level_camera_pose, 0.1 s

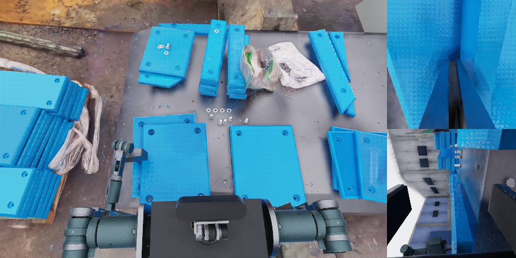R 203 1306 20, -6 4 100, -1 100 -4, 66. L -300 1334 313, 19 98 -4, 98 -19 5, 0. Camera 1396, 0 93 36, 100 -1 0
R551827255494504600499600496066 L425833328519598496598481505000

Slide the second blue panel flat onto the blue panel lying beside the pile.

L427833329520598496598480504000
